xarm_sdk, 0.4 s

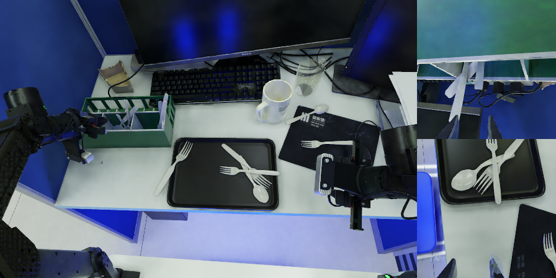R 213 -183 154, 25 53 -81, 97 -12 22, 24. L 369 367 161, 65 -29 -70, 31 95 -11, 23. Camera -2 3 723, 49 11 -87, 7 -99 -9
right.set_servo_cartesian([212.9, -182.5, 153.8, 164.7, -32.9, 91.3])
right.set_gripper_position(231)
left.set_servo_cartesian([368.9, 367.2, 161.0, -171.3, 44.8, 168.2])
left.set_gripper_position(221)

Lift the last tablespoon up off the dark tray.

right.set_servo_cartesian([216.8, -162.3, 143.9, 158.3, -24.8, 110.9])
right.set_gripper_position(221)
left.set_servo_cartesian([368.9, 367.2, 160.9, -171.3, 44.8, 168.2])
left.set_gripper_position(226)
